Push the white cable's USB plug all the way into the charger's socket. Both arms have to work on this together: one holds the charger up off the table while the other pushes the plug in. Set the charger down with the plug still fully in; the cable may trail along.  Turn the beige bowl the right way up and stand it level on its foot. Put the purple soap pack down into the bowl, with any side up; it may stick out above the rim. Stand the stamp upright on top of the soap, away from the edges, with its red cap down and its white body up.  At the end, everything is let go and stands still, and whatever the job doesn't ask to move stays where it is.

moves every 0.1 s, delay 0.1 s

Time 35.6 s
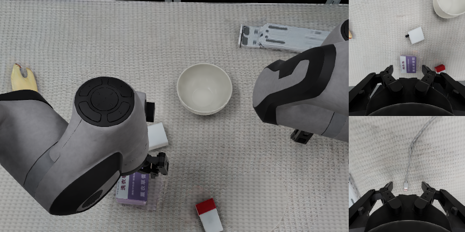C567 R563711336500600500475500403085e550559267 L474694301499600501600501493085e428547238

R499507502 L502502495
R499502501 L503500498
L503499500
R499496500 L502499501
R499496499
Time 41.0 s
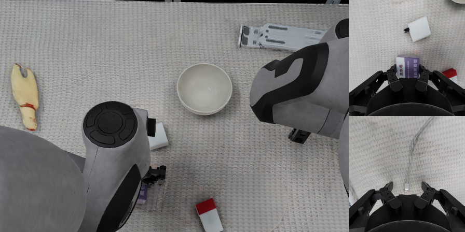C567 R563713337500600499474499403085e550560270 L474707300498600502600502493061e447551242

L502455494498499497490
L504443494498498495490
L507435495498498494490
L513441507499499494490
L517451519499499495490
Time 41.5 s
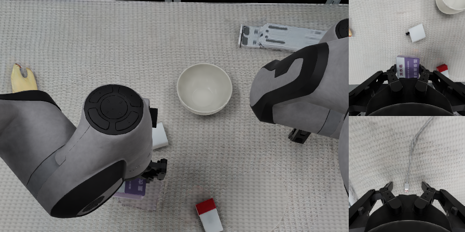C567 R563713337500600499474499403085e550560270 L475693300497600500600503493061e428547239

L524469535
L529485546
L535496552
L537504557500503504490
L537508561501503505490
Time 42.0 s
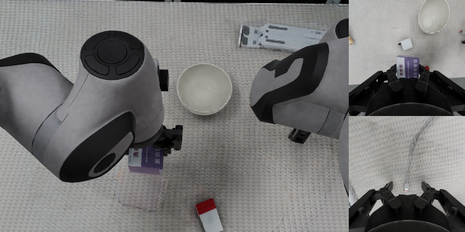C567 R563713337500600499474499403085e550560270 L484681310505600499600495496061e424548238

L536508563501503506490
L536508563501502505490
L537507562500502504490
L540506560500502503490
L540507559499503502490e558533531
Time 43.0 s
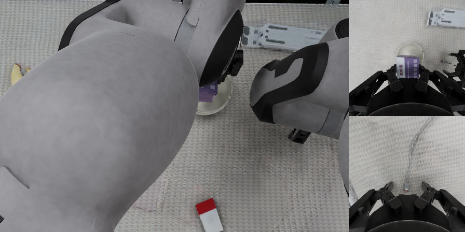C567 R563713337500600499474499403085e550560270 L509683347499600503600501495061e467562251

L511523510497502498490
L508516505497502497490
L507510504497501497490
L506506504497501496490
L507505504498501496490
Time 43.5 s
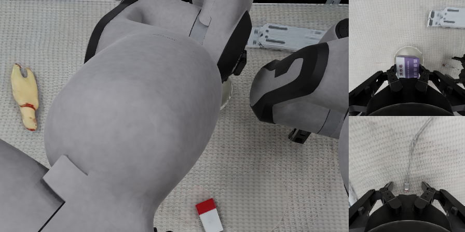C567 R563713337500600499474499403085e550560270 L510688350497600502600503494061e472566254

L506505503497501496490
L507506502497501496490
L505506502498501498490
L503505502
L502503502
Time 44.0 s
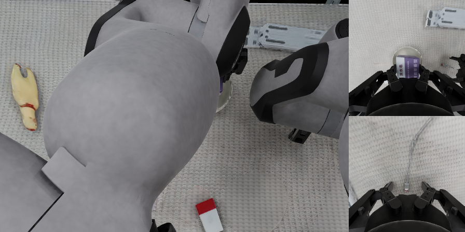C567 R563713337500600499474499403085e550560270 L512689351500600501600500494061e472567255

L502501500
hold
hold
hold
hold
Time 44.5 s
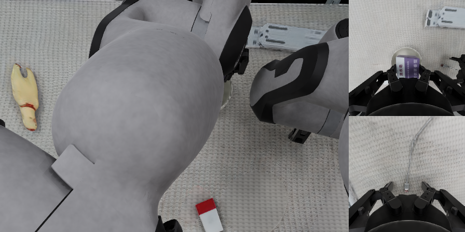C567 R563713337500600499474499403085e550560270 L512689351500600500600500493060e473568256

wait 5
L499501499
L499503499
L499508500
L500514500
L500519501
L501524502501501500490
L501526503
L501525505
L501523505
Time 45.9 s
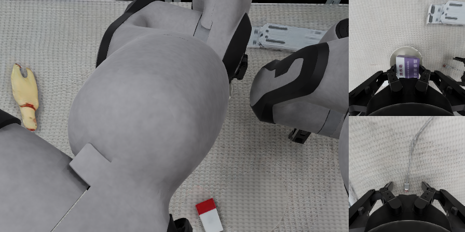C567 R563713337500600499474499404085e550560270 L512694350499600499600501493060e474570257

L500519506
L501516506
L501513506
L502511506
L502511506
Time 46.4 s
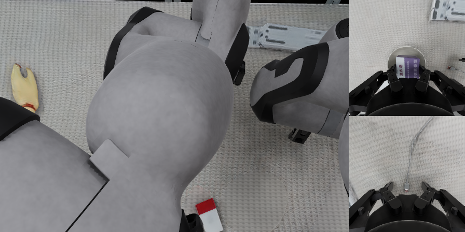C567 R563713337500600499474499404085e550560270 L512700350499600499600501493060e476572258

L502510506
L502509506
L502507506
L502506506
L502506506
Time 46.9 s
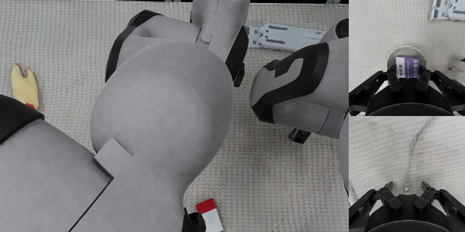C567 R563713337500600499474499404085e550560270 L512701350499600500600501493060e477573259

L502505505
L501504504
L501502503
hold
hold
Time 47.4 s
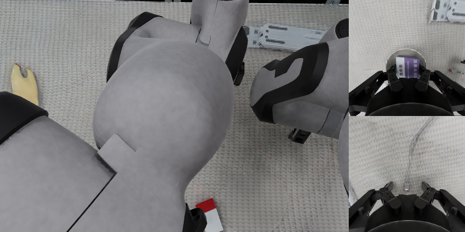C567 R563713337500600499474499404085e550560270 L512702352500600501600500493060e477574260

hold
hold
L500501499500500500515
L500501499500500500515
L500501499500500500515
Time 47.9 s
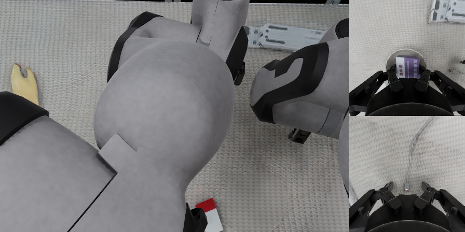C567 R563713337500600499474499404085e550560270 L513702352500600501600500493062e477574260

L500501499500500500511
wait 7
L499494500
L499488499
L497476498501501500500
L495465496502503499500
L484465489506510496500
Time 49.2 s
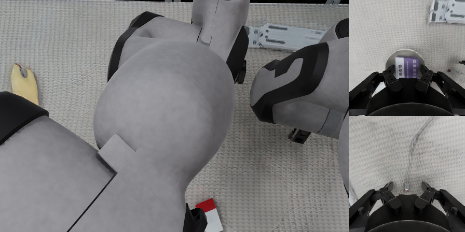C567 R563713337500600499474499404085e550560270 L513701352501600502600499492075e476573259

L473469479510517493500
L459482466516525489500
L455493456516527487500
L460497455512522489500
L466497459510519490500
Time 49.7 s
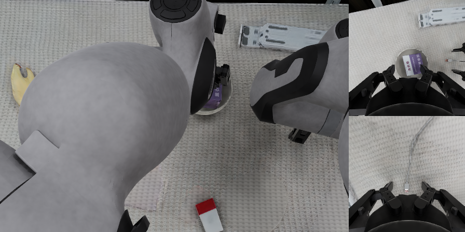C567 R563713337500600499474499404085e550560270 L505695350515597517594491467075e466564256

L472493467510517492500
L478493474510517492500
L479494476509516493500
L483494479508513494500
L481495480508514494500
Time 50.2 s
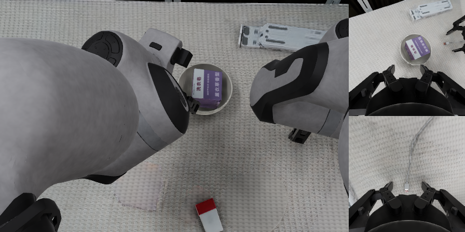C567 R563713337500600499474499404085e550560270 L495696341531592524584486447075e454558257

L481495480510515493500
L478496477510518492500
L479495477511519490500
L472494472515524487500
L464494467519529484500
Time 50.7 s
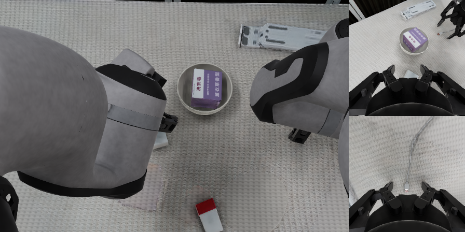C567 R563713337500600499474499404085e550560270 L487699336544586528570487430075e447556258

L459495463521532481500
L456495461522532480500
L469498467518526483500
L485502472514521487500
L503505481507514492500
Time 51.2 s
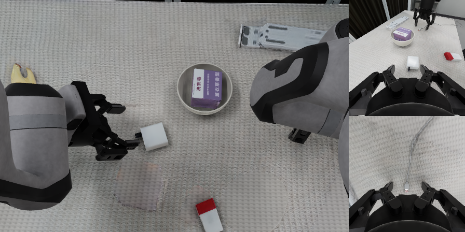C567 R563713337500600499474499404085e550560270 L472700327570566527538498408075e437555259

L514509487503510496500
L515508490500507498500
L512505493499505499500
L510502496499504499500
L508500497499503498500
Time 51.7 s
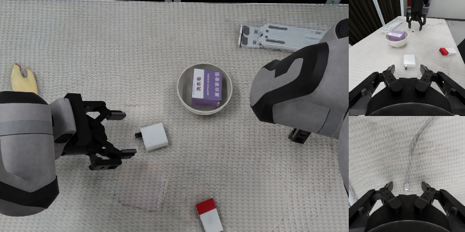C567 R563713337500600499474499404085e550560270 L472702324574562525531501405075e436556262

L508500497499503498500
L507501496499503499500
L506502496499503499500
L504502497
L501501498
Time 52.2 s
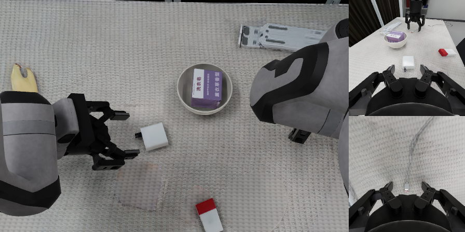C567 R563713337500600499474499404085e550560270 L474702324576561523529501404075e436556262

hold
L497500500
L498499500
hold
hold
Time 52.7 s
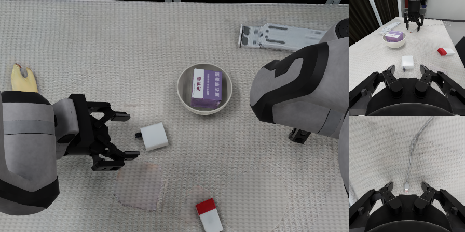C567 R563713337500600499474499404085e550560270 L474702323576561522528501404075e436557263

hold
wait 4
R499500501500501500500 L501501501
R498499501 L503502501
R498499501500503500500 L508507503
R497499501500503500500 L513511504
